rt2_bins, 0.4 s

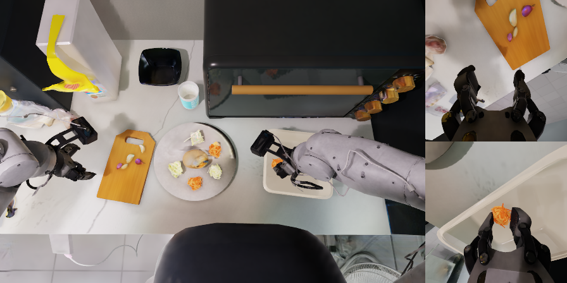R 371 -193 39, 13 19 -97, 82 -57 0, 36. L 350 385 110, 15 -15 -98, -71 -70 0, 77. Camera 188 14 877, 29 0 -96, 1 -100 0

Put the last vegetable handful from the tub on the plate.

0 129 162 192 133 112 138 185 128 128 128 128 128 128 91
